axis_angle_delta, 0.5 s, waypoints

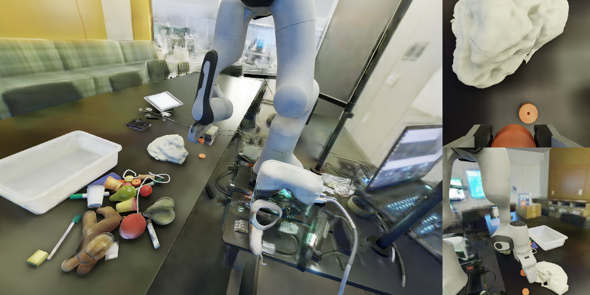R 363 -93 125, 10 -2 -99, -9 -100 1, 34. Camera 99 640 587, 16 -83 -54, -95 -28 14

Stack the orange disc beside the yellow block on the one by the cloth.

position: -0.6 -2.4 -6.4; rotation: 0.41 0.00 0.91 2.5; gripper: 3.1
